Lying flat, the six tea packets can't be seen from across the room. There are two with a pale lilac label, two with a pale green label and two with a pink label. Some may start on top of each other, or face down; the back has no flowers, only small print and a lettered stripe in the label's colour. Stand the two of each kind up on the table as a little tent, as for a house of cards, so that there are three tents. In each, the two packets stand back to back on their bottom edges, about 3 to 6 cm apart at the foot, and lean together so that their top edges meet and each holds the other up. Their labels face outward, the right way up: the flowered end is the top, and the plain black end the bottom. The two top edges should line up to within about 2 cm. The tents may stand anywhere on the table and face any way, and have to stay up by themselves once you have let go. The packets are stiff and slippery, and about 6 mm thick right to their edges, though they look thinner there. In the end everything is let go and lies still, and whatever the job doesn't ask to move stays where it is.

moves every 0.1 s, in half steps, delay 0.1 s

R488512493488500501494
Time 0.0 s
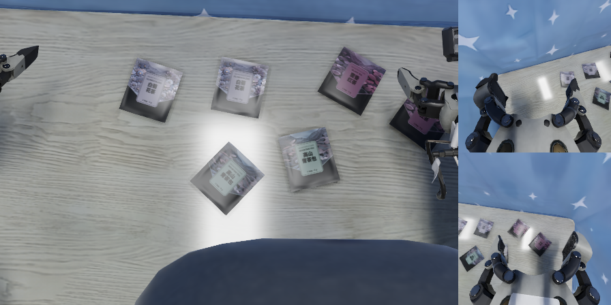C580 R570709317492560580599499510121e574702195 L423702327526556578595498470121e432698210

R473524485476498501494
R453538476466496504491
R440552467460494502493
R444546473466494502491
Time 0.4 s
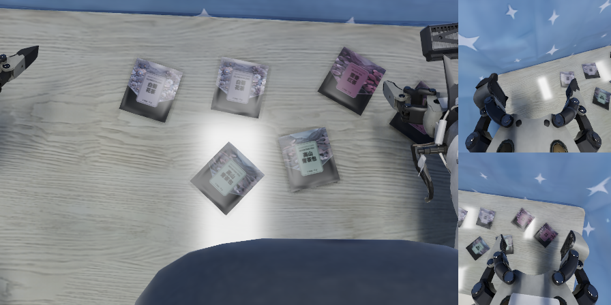C580 R560719310490579560599503512110e574702201 L423702327526556578595498470121e432698210

R455534480476496501494e508498530
R457538476476496499491e540492530
R454546470472494495494
R452552468470492492492
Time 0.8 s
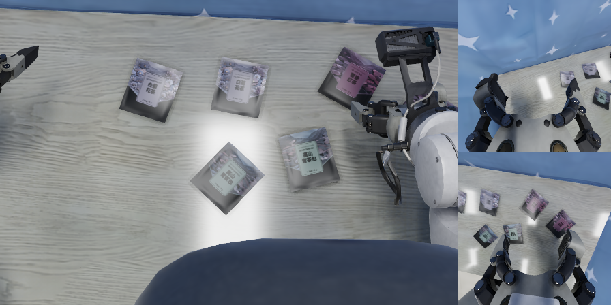C580 R548728304486589543599509513100e584697211 L423702327526556578595498470121e432698210

R468558466469490484495e625428597
R464558468469490486500
R463554476471490486500
R451554475467492486500e504444608
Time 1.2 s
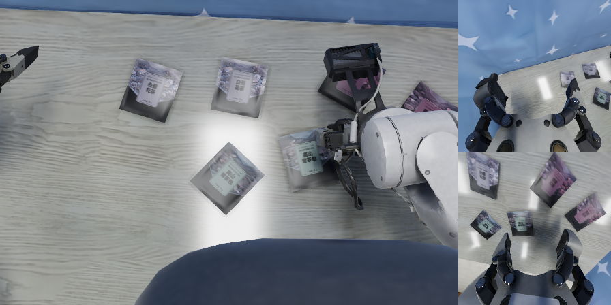C580 R539739297490597522598506517097e597688227 L423702327526556578595498470121e432698210

R449556477467492484500e480446609
R462544492475492485500
R466532496481494489500
R480516497490498495500
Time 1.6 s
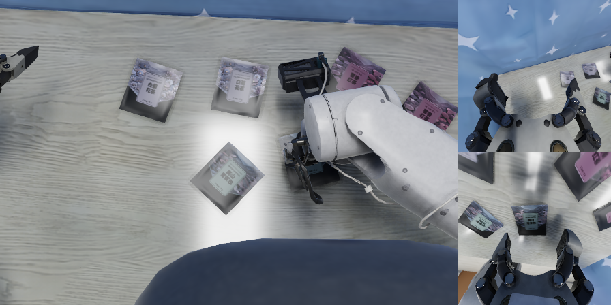C580 R530749293499600501598501521097e594681243 L423702327526556578595498470121e432698210

R492504502e493488518
Re501490510
R504498504
hold
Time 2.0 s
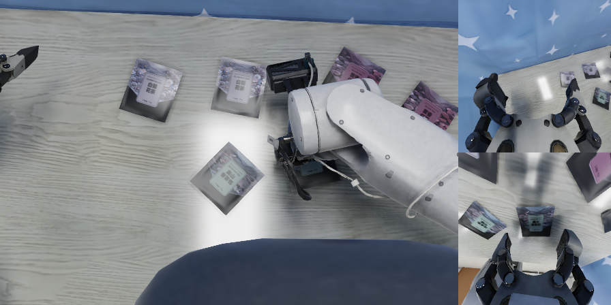C580 R529750293500600500598500522097e592679246 L423702327526556578595498470121e432698210

hold
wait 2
R498520500500498500500
R498542500
R498546494
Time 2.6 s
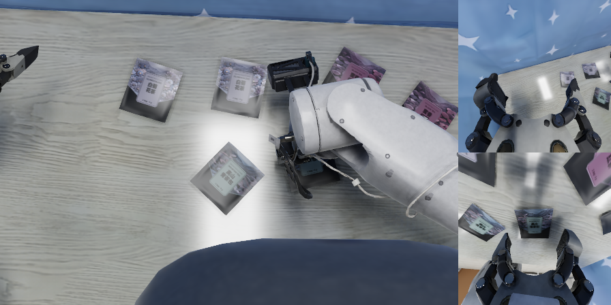C580 R530754293500600501598500522097e591680246 L423702327526556578595498470121e432698210

R498538494e492496508
R498526496498498500486e499488514
R504514504500498496486 Le484498493
R502506504500500498472 Le484498493
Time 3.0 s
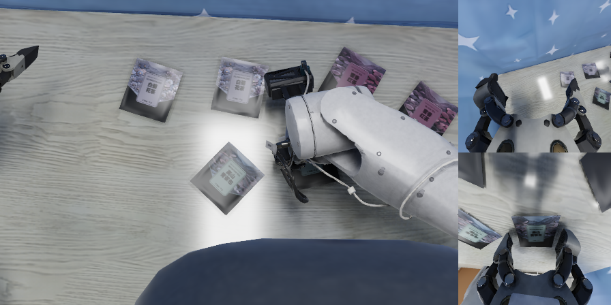C580 R529759293500600500597500522081e590680246 L423702327526556579595498470121e432697209

R498502500500500500479
R502502500500500500487
R502502500500500500489
R502502500500500500489
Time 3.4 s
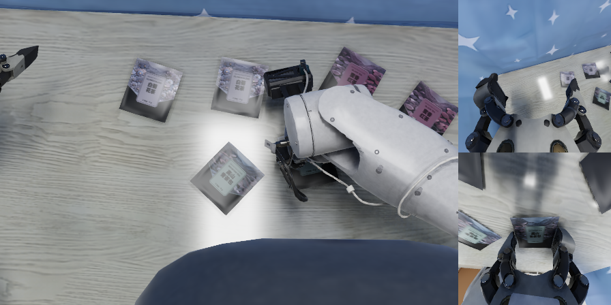C580 R529759293500600500597500523076e590680247 L423702327526556578595498470121e431697209

R502502500500500500489
hold
hold
R502496500 L516508491492504502500
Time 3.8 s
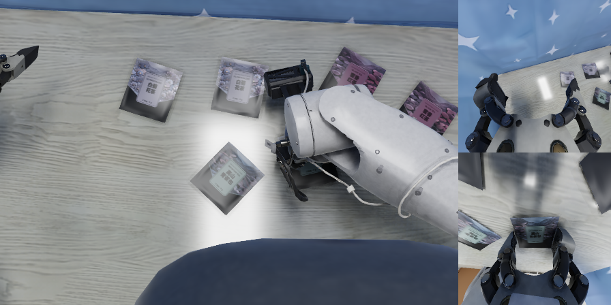C580 R529759293500600500597500523076e590679247 L423702327526556578595498470121e430697209

R502490500 L531518480482508505500
R500478500 L549522473478510507493
R498466502e513472521 L557522473478510509493e470494498
R498468502e515468523 L553520475482510507495e460492496
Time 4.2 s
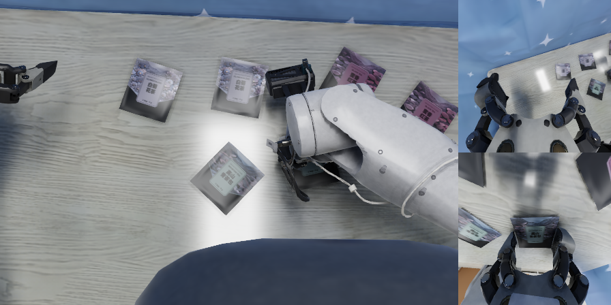C580 R529755292499600499598501522076e592678248 L432707322528568568594496465115e429697209

R507476510 L551528471480512509495
R510486507 L554532469480510509500
R510490503 L553524475484510507500e468490504
R512488505 L557524475484510507495e456488506
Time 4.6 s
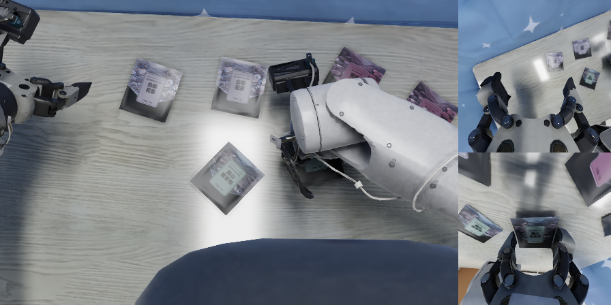C580 R531752293500600500597500522076e595673250 L444714315528579554591496459110e424696209

R517486509e519472511 L555532471485510511500
R519486511e519470513 L555528473484510509500
R525488515 L555524475486510507500e475490519
R523490513 L559528477486510507500e467488524
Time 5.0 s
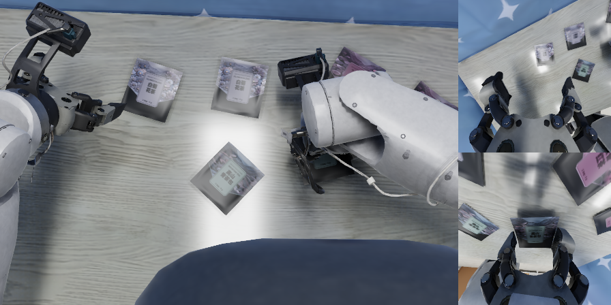C580 R535750295500600500597500522076e597670251 L455720309527586543589496454107e419694212

R519492511 L551530475486510509500
R519494513 L553530475486508509492
R523496515e514478505 L557530475486508509492e468482540
R523496513e514476507 L549528477488510509495e462478544
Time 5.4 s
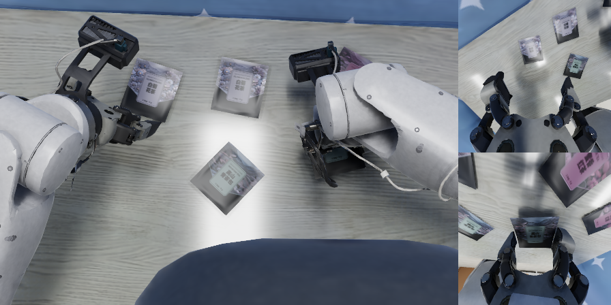C580 R539750297499600499597501522076e599669251 L465726304524591534587495450100e416692217

R525498517 L545528480491512511500
R525502515 L553532475489510511500
R521502513 L545528478488508509500e483478555
R521500515 L543528480489510511500e485474561
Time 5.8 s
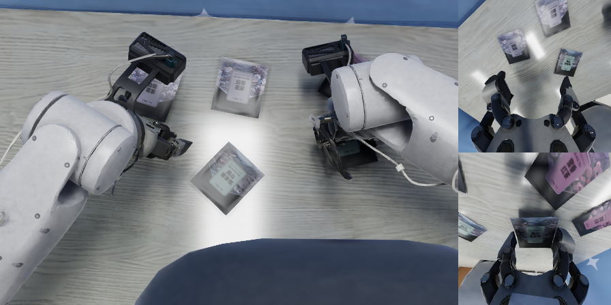C580 R544750300500600499597500523076e601666251 L476733298520595523583496445099e412688227

R521502517e510484503 L547530479489510513500
R521502513e510482505 L543526482492510508500
R523502513 L543526482490510509500
R523504515 L549534475489510511500e520476567
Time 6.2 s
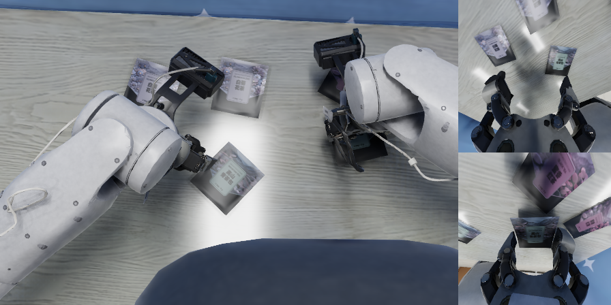C580 R548751302500600500597500523076e602664252 L484739294516598515581496441099e413685236

R521504513 L541526484491510511500e519478559
R519504511 L533524486493510512500
R515502511 L533522486493510510500
R513502511 L531522484492508508500
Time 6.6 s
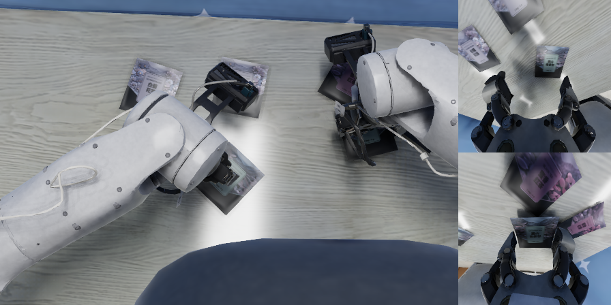C580 R552752304500600500597500523076e603664251 L492745289509599508576498435099e417682246

R511502509 L523516489494506508500e522482537
R506500508e502486506 L518510493496506506500e514480535
R506500506e502486508 L514508499498506504500
R508498506 L510508497496504504500
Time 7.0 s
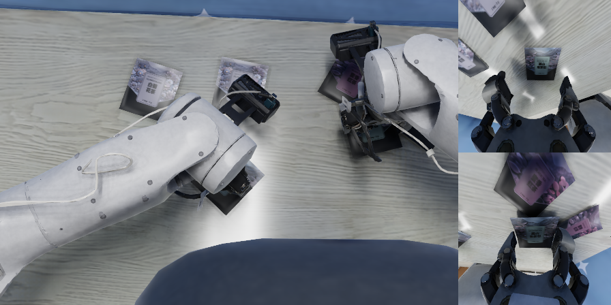C580 R554753305500600500597500522076e604663252 L496748287504600503574499433099e422679252

R506500504 L512508495496502504500e511480527
R504500504 L510506497498502504500e510474534
R504500504 L506506504500506506500
R504500504 L508506500498504504500
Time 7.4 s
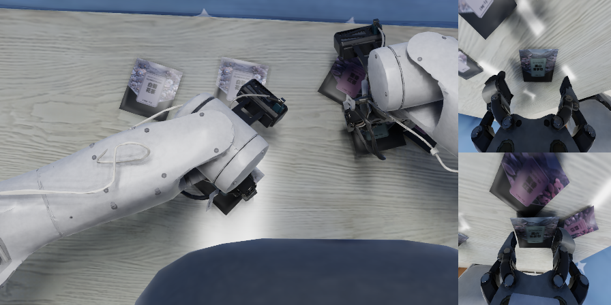C580 R555753306500600500597500522076e604662252 L497750286502600501573500431099e424677256

R502500504 L510504497498502504500
L504500500e505480522
L502498502e499480520
L496498508
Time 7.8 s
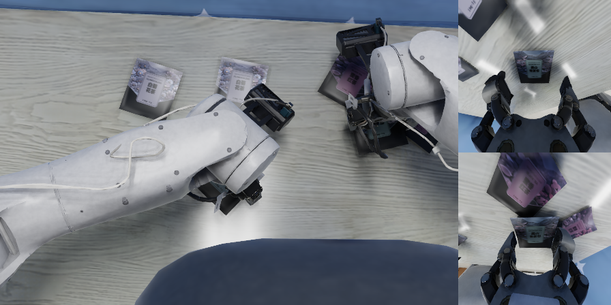C580 R555753306500600500597500522075e604662252 L498751285500600500572500431099e426676258

L500498504
L500498504
hold
hold
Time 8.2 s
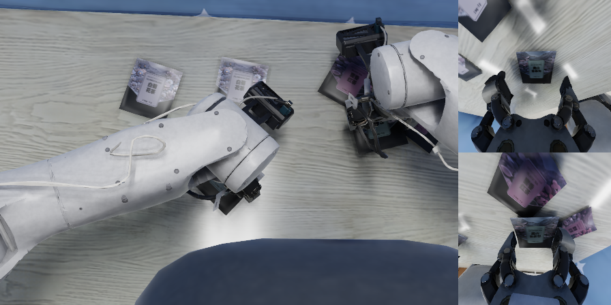C580 R555753306500600500597500522075e604662252 L498751286500600500572500431099e426675258

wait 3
L504516500
L508532502500502498500
L506538498
L502536494e507492510
L502524494498500500484e505484518
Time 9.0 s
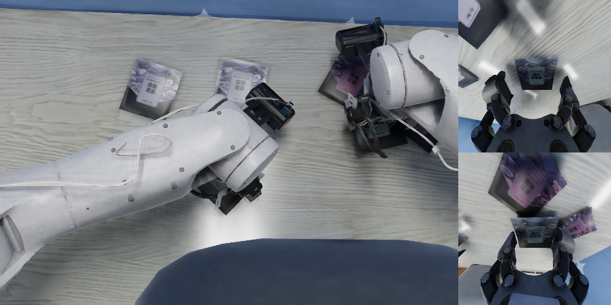C580 R555753306500600500597500522075e604662252 L499758285501600499572499430096e427675259

L496512504500502502484
L500504504502500500472
L502502500502500500480
L502500500500500500488
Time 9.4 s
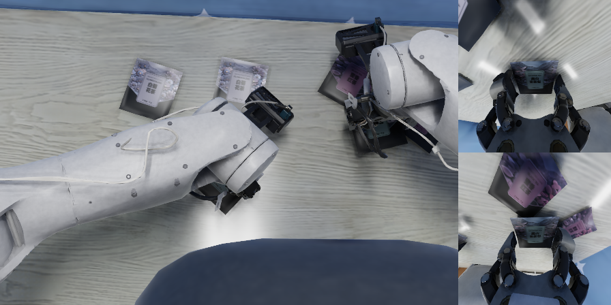C580 R555753306500600500597500522075e604662252 L499758286500600500572500430075e428674260

L502502498500500500490
L502500498500500500490
L502500498500500500490
hold
L500500500
R515490515496498494490 L500494500
R530480530489498491490 L500488500
R538456546481498483490 L500472502
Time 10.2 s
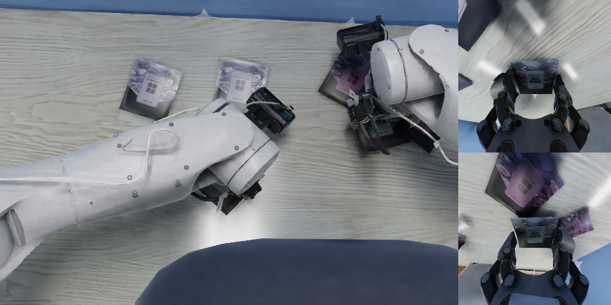C580 R560750309505600493597497524075e599658257 L499757285500600500571500430075e426672261

R543438548473496477490e428446568 L496460504e487464527
R512438529475494483490e435446558 L494464500503504490490e463462520
R490444505481494487490 L484474501509510483490
R454456462484490499490 L469478488511514475490
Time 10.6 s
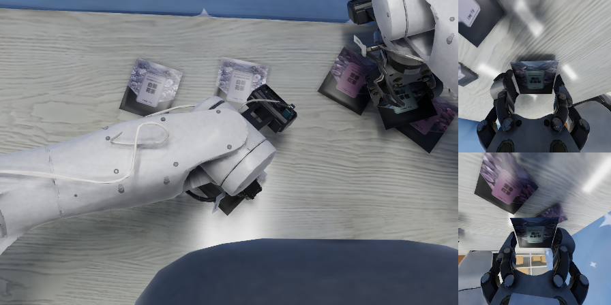C580 R560739311515596476595492529075e592651264 L498750284510599503568496426075e417668260

R429458438486486507490 L467476478512518467490
R422468426493484512490 L456476472512518467490
R424476428499486516490 L454478470512518467490
R420486426503486522490e530480490 L452480470512516467490
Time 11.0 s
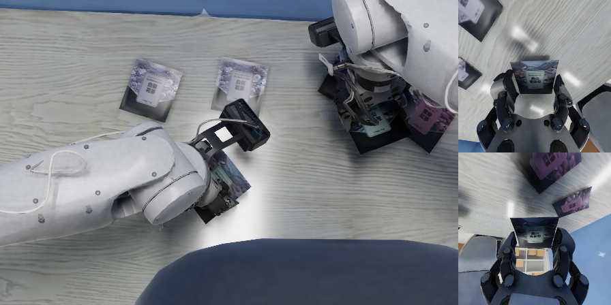C580 R546734299510596472593501537075e592646265 L492746280532594509555489418075e400664251

R414490426507484526490e528482491 L450482469512516467490
R422492430511484527490 L448484467512516467490
R420496432514484531490 L444488467512516469490
R420502434516484535490 L442494465510516469490
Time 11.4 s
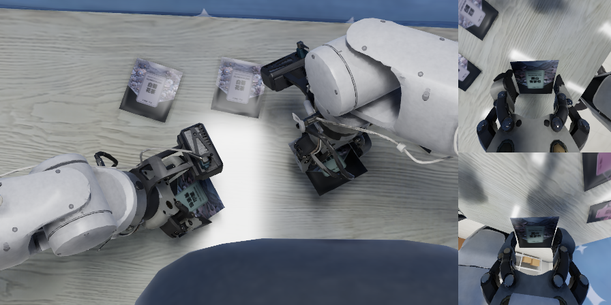C580 R528732285492598481586516548075e598647262 L484742274557581512540485409075e384655237

R420504434518482535490 L444496463510518469490
R425508438520482537490 L442500465512516469490
R425508442522480539490 L444502467510516469490
R433510445522480537490 L448508467510516471490
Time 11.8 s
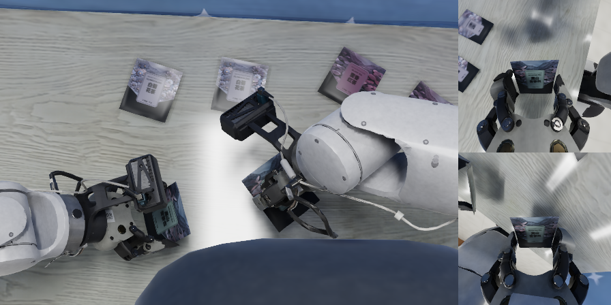C580 R511733275467594495572529563075e604653256 L475739266578563509522486403075e377648228

R433512447522480537490 L452508472510514471490
R437516449524482539490 L456510470510516471490
R441516451524482539490e516546459 L460512472510516471490
R446518455524480537490 L468514472510518469490
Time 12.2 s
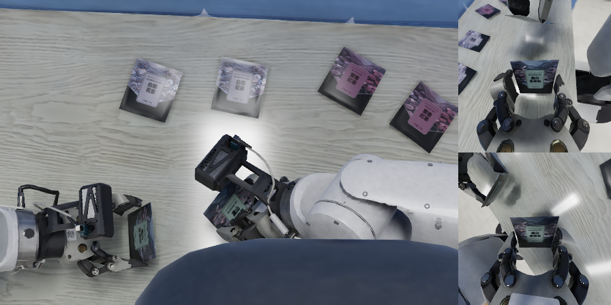C580 R497735267441581506552532579075e607660250 L467739260591542503507492401075e377649226

R446518459526480537490 L475516473510518469490
R450522463528480537490 L481518481509514476490e522548503
R452524466528480537490 L489516485507510480490e522546501
R454524468528480535490 L496508494503504490490
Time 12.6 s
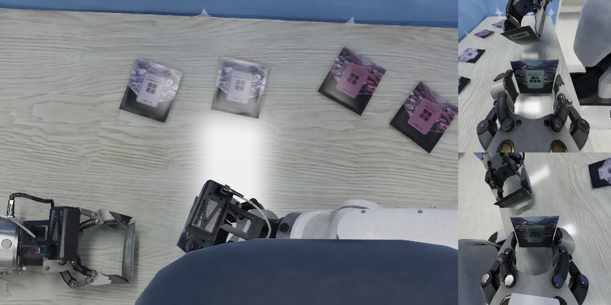C580 R484738260417555511527522594075e606669244 L463742255597522494494499400075e380657227

R454524470528480535490 L498506500
R455524474528480535490e467550482 L498502504
R455524478530480534490e457552484 L498502504
R463520484523486527490
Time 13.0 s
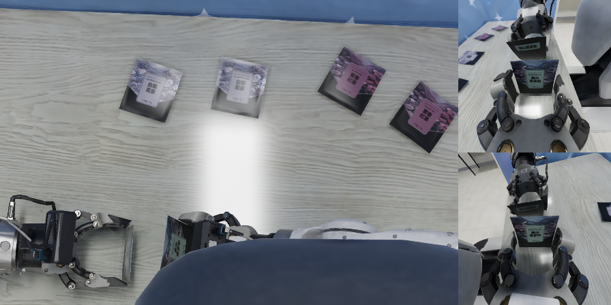C580 R474741256405529507509505599075e601677242 L463742255597522494494499400075e381659227

R471518486519488519490
R485510491511494511490
R496508496
hold
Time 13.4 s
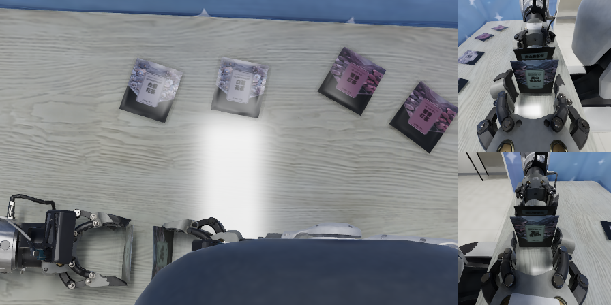C580 R472742254403522505506500600075e596681241 L463742255597522494494499400075e381659227

hold
hold
R496504500 L504502500
R494512500 L506510500502500498490
R492516500 L508516500
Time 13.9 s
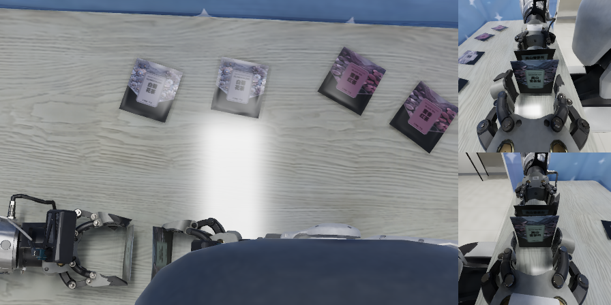C580 R471744255403522506506499600075e595682241 L464744256597522494494500400075e382660228

R492516500 L508514496
R494516498 L506512494
R494516498 L504514494
R496514498 L502514494
